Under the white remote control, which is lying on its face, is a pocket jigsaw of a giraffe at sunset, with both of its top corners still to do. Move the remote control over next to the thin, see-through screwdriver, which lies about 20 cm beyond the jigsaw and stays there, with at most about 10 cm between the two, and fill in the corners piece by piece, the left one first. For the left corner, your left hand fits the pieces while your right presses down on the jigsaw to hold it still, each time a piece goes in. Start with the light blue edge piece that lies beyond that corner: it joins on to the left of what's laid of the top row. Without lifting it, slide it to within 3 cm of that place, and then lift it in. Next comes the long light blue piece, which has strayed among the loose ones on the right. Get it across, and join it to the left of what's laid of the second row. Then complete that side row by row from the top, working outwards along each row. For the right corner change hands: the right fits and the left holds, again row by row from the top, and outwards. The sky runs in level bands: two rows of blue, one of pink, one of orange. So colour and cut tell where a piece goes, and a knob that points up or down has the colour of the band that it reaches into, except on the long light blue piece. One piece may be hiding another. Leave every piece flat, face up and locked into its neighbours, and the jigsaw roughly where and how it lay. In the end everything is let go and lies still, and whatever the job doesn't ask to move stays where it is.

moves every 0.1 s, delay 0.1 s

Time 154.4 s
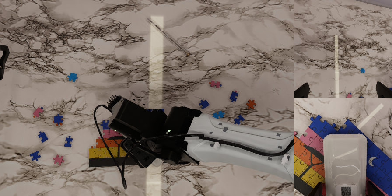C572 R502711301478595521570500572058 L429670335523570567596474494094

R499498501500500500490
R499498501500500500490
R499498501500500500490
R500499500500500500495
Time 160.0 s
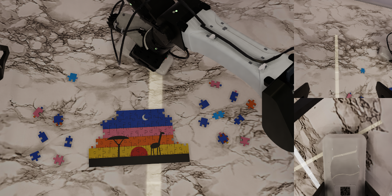C572 R502711352473595516549500587051 L429670335523570567596474494094

R500498500499500500515
R500495500499500500522
R500493500499500499511
R500493500500500499507
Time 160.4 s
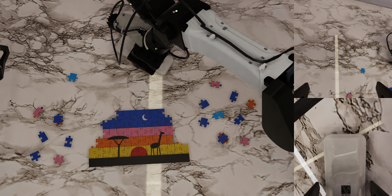C572 R502711351472595515549500587075 L429670335523570567596474494094

R500492500
R504482499
R508471496
R511459494
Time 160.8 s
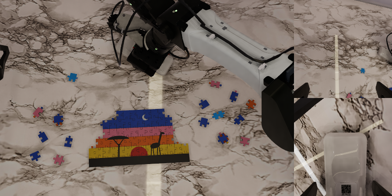C572 R503712351473595514549501587075 L429670335523570567596474494094

R514447493
R514439493
R513437493
R510451490500505501494
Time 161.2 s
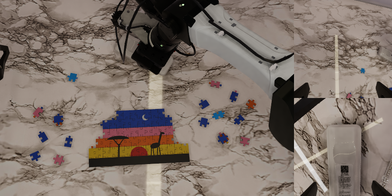C572 R506702349474596514549501587075 L429670335523570567596474494094

R507464486498509500494
R506472479496516500489
R505475473494522500493
R506475466493527500489
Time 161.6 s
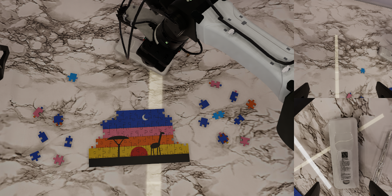C572 R509699346476596512558504582063 L429670335523570567596474494094

R503477460492528501493
R503480458491530501489
R504481460491531501494
R504482463492531502490 L502504501498504501493
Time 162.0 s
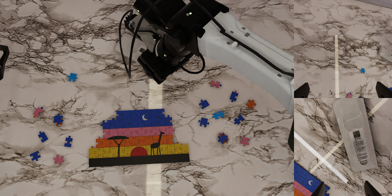C572 R509698335479598507576511565051 L429670335523570567596474494094

R505482464492531503493 L505509502496509502493
R505482464492531504489 L509513504494516503488
R503481466493532506493 L512514506492521504492
R501481467494532508489 L517510506493526505487
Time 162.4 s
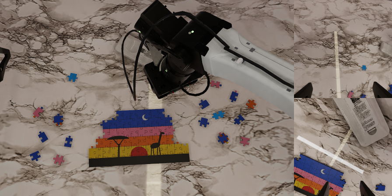C572 R513697325482598503590516540038 L430676335526576560596476488080

R501482467494531508493 L521503507494528505492
R500483468494531509489 L523502505495530506488
R500483469495531510493 L522504504494530506492
R501485469495531511490 L521507502494530507487
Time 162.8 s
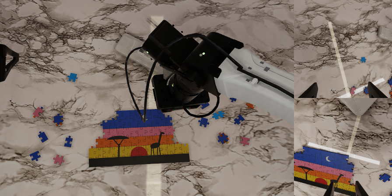C572 R515697315478598502597521513025 L435680337535582546592480467066

R502484470495531511494 L521508500493530507492
R501484471496531512489 L522508499494530508488
R502485473496531513493 L523507498494530508492
R503496473497531513491 L524508497495531508488
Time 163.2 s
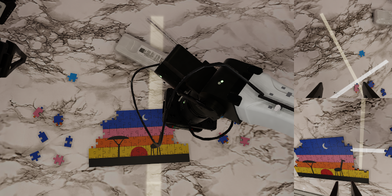C572 R518696305472596504595528485013 L439684340537588531583484447051

R503505474497531513495 L525509495494531508492
R500514478498531512489 L524510494494531509488
R497517484500532511493 L523510494495531509492
R491515494503530509500 L523509493495531510488
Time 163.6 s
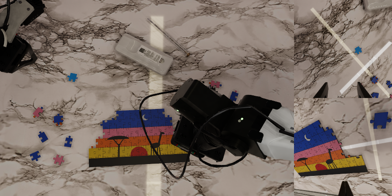C572 R522703295467594506586533460000 L446688341535592517568487428037

R488512500504527508500 L521510493496530510492
R487508506505520507500 L520510493497530511488
R490510508505514505500 L518511493497529512492
R495512507504509502500 L517511494498529513488
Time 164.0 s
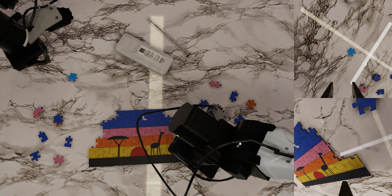C572 R520707294463592514574538445000 L453692340530595505547490412022

R497513505503505500500 L516511494499529513492
R497510503503503500500 L514512492500529514489
R498507502503502500500 L512512489500529514493
R499505501503502500500 L510514490500528514488
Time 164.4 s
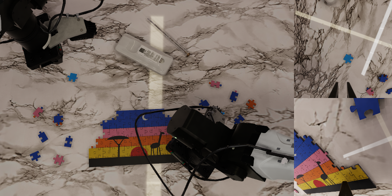C572 R519711295463592516573539444000 L459697340520598500524495403007

R500503501502502499500 L507515491500525512493
R500502501502502499500 L504514492500521511500
R500502501502502499500 L500509493500515508500
R501502500502502498500 L500506495501514507500
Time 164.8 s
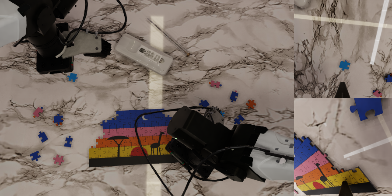C572 R519711295462591516572540444000 L461702339511599498505498400000

R502502500502502498500 L501505496501514507500
R503503499501502497500 L501507496501515507500
R504503499 L503509496501515507500
R504503499 L502505497501512506500
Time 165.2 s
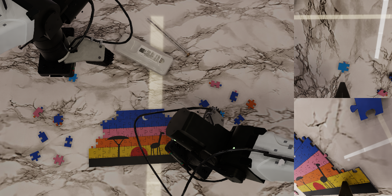C572 R519711296463591517572540443000 L462704338506600499494499400000

R506505498500501497500 L501505498501513506500
R508507497499501496500 L501505499502514506500
R508507497499501496500 L501505500501512505500
R508507497499501496500 L502503499501509504500
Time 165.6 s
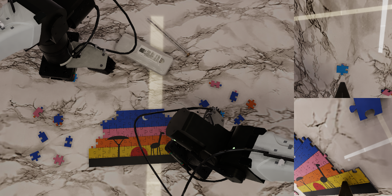C572 R519711296463591517572540443000 L461706338502600500484501401000

R508507497499501496500 L501501499500506502500
R508507497499501496500 L501499499500505502500
R508507497499501496500 L502499499500504502500
R507507497499500496500 L501499498500503502500
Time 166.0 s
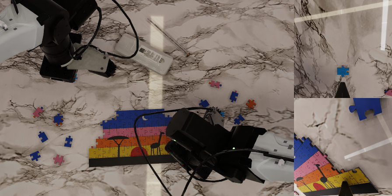C572 R519711296463591518572540443000 L462707338502600501481501402000

R507506497499500496500 L501499498
R507506497499500496500 L501499498
R507506497499500496500 L500499498
R507506497499500497500 L499499498
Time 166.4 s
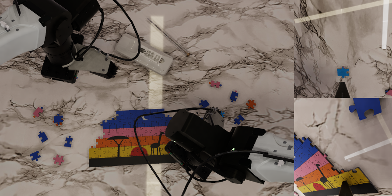C572 R519711296464591518572540443000 L462706338501600502479502402000

R506505497499500497500 L498500497
R506505498499500497500 L498500498
R506505497499500497500
R506505497498500497500
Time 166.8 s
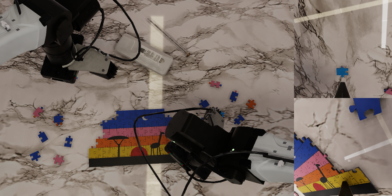C572 R519711296464591519572540443000 L462706337500600501479501402000

R506505498498500497500
R506505497498500497500
R506505497498500497500
R506505497498500497500
R506505497498500497500
R506505497498500497500
R506505498498500497500 L500505501
R506505497498500497500 L500509501
R506505497498500497500 L500510501
R506505497498500497500 L500513501
R506505498498500497500 L500514500
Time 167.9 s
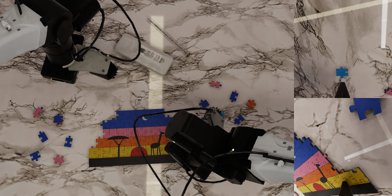C572 R519711296464591519572540443000 L462707338500600501479501402000

R506505497498500497500 L499516500
R506505497498500497500 L498516498
R506505498498500497500 L498516497
R506505497498500497500 L497515497
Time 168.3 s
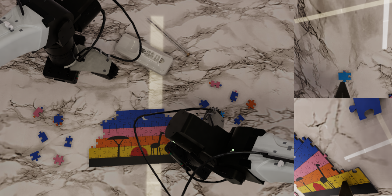C572 R519711296464591519572540443000 L463709338501600501479501402000

R506505497498500497500 L497514497
R506505498498500497500 L496514496498500501500
R506505498498500497500 L496512496
R506505497498500497500 L496511496
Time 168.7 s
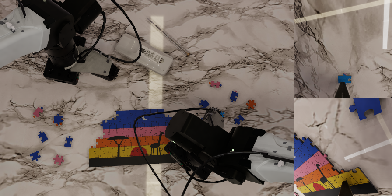C572 R519711296464591519572540443000 L463711338500600501479501402000

R506505498498500497500 L497509496
R506505497498500497500 L497508497
R506505497498500497500 L497508497
R506505497498500497500 L497507497
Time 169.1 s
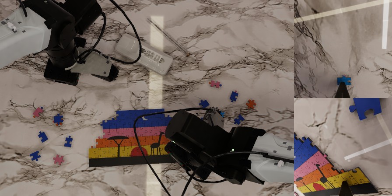C572 R519711296464591519572540443000 L462711338500600500479500402000

R506505497498500497500 L497506498
R506505497498500497500 L498503499
R506505497498500497500 L498503499
R506505497498500497500 L498503499
R506505498498500497500 L498503498
R506505498498500497500 L498503498
R506505497498500497500 L498503497
R506505497498500497500 L497503498
R506505497498500497500 L497503497
R506505497498500497500 L497503498
R506505497498500497500 L498503497
R506505497498500497500 L501504495
R506505497498500497500 L504505493
R506505497498500497500 L509504488
R506505498498500497500 L514505484
